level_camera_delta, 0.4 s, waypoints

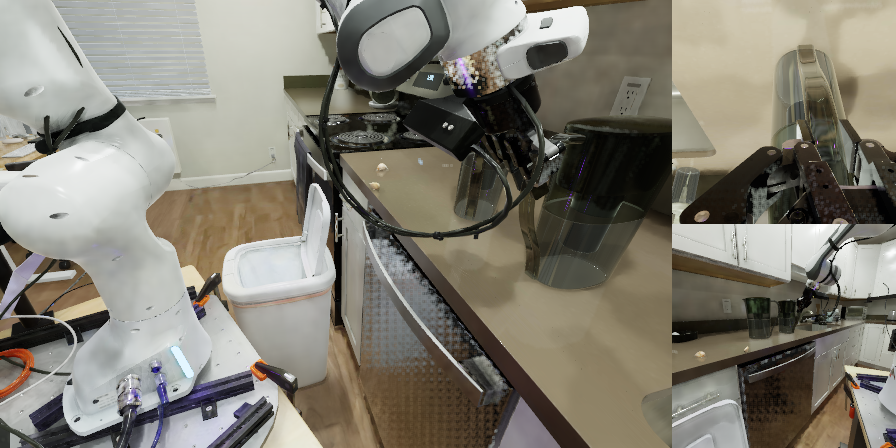R 270 172 422, 54 83 11, -19 -1 98, 25. Camera 349, 0 48 88, 100 0 0

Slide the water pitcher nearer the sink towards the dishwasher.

R502499500499499500529
